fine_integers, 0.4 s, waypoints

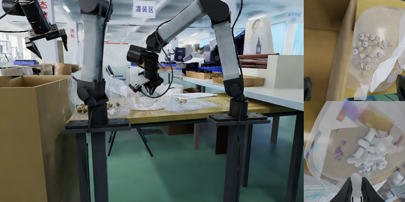R 256 38 79, 55 -5 -83, 72 53 44, 12. L 201 430 256, 56 -17 -81, 16 -94 30, 97. Camera -692 178 220, 97 -15 -19, -15 -99 0
25574,3803,7938,12652,22581,3143,1249,20084,43027,25642,27526,3612,8119,9715

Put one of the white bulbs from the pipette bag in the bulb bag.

27048,4266,5326,12678,22652,3370,848,20074,43021,25634,27528,3612,8114,9818
